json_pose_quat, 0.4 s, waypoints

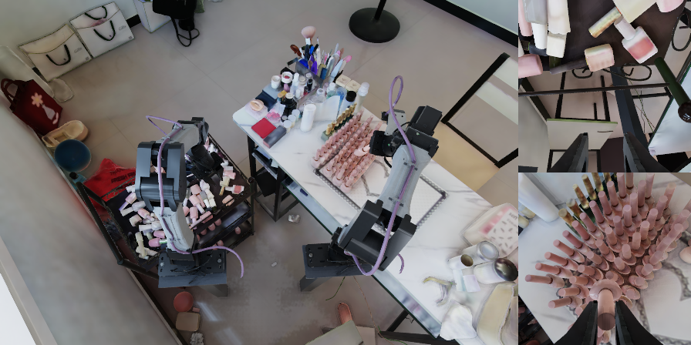R 284 -349 327, 61 7 -79, -13 -98 -18, 11. L 270 149 157, -21 -28 -94, 60 -79 10, 23. Camera -176 21 1067, 46 -2 -89, -6 -100 -1
{"right": {"position": [0.284, -0.349, 0.327], "rotation": [0.065, -0.941, 0.089, -0.320], "gripper": 0.011}, "left": {"position": [0.270, 0.149, 0.157], "rotation": [0.101, 0.936, 0.305, -0.146], "gripper": 0.023}}

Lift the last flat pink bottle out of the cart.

{"right": {"position": [0.300, -0.408, 0.335], "rotation": [0.001, -0.939, 0.205, -0.277], "gripper": 0.000}, "left": {"position": [0.274, 0.216, 0.128], "rotation": [0.029, 0.964, 0.257, -0.062], "gripper": 0.022}}
